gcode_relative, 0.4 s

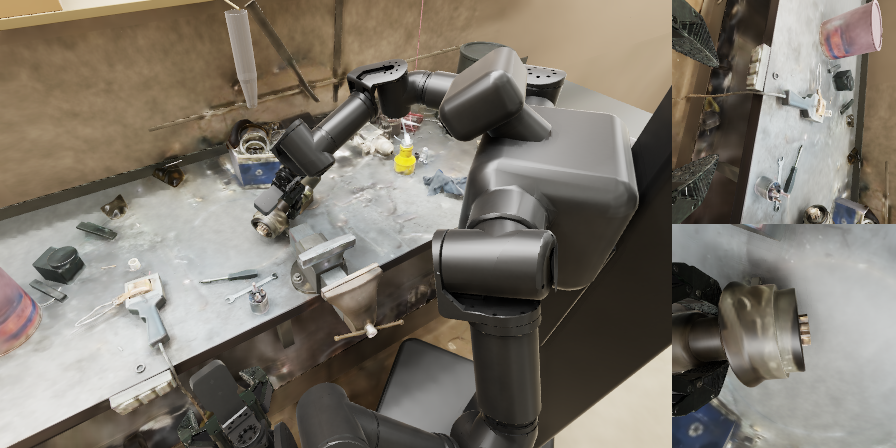R 582 -103 61, 40 -20 -89, 90 -11 43, 50. L 378 443 137, 75 -31 -59, -38 -93 1, 95. Camera 56 591 826, 31 -65 -70, -90 -43 -1

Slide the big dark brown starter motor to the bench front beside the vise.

T1 G91 G1 X-14.4 Y-18.8 Z0.3 A0.8 B-0.1 C-8.4 S7.5
